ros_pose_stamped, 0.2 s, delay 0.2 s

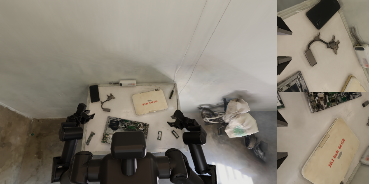R 322 -304 111, 41 50 -76, 79 -62 1, 48. L 389 300 115, 55 -38 -74, -57 -82 0, 40. Camera -3 -30 1266, 44 -3 -90, -3 -100 2
right_pose: {position: {x: 0.3216, y: -0.3039, z: 0.1114}, orientation: {x: -0.844, y: -0.411, z: -0.312, w: 0.146}}
right_gripper: {position: 0.0476}
left_pose: {position: {x: 0.3885, y: 0.3004, z: 0.1153}, orientation: {x: 0.890, y: -0.280, z: 0.343, w: 0.107}}
left_gripper: {position: 0.0400}

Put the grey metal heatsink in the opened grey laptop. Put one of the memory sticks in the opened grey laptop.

right_pose: {position: {x: 0.3061, y: -0.2915, z: 0.1030}, orientation: {x: -0.791, y: -0.537, z: -0.244, w: 0.164}}
right_gripper: {position: 0.0472}
left_pose: {position: {x: 0.4033, y: 0.2844, z: 0.1084}, orientation: {x: 0.880, y: -0.361, z: 0.287, w: 0.114}}
left_gripper: {position: 0.0389}
